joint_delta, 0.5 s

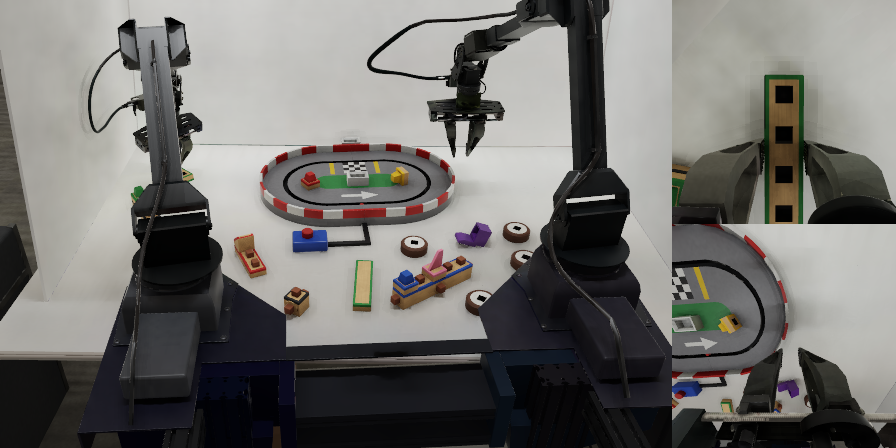R joints 8 27 2 -3 58 14, 459 -228 120, 5 -2 -100, -6 -100 1, 21. L joints 9 48 -21 7 51 -36, 563 399 46, 18 13 -98, 64 -77 2, 31. Camera -723 124 713, 84 -6 -55, -7 -100 0

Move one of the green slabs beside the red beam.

R500500500500500500501 L359334779577482007469
